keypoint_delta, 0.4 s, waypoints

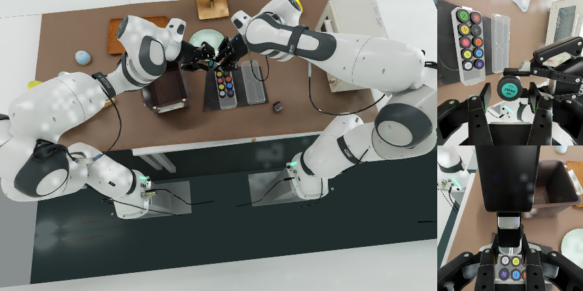R -19 845 568, -67 74 -12, -18 0 98, 33. L -37 828 563, 70 71 13, 69 -71 13, 57. Camera 1086, -1 96 28, 100 1 0

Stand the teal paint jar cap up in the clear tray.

R501500501494499531506499467 L500499499503497503497504501
